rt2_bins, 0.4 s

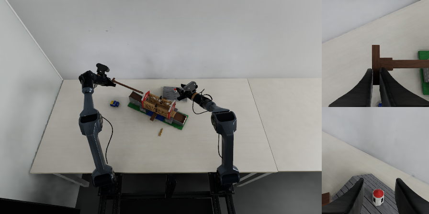R 572 -109 121, 75 61 -24, 63 -77 1, 38. L 594 347 164, 54 -27 -79, -45 -89 -1, 9. Camera -170 17 1070, 53 0 -85, -1 -100 -1

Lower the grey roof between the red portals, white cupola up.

0 130 129 119 129 131 127 158 128 128 128 128 128 128 255
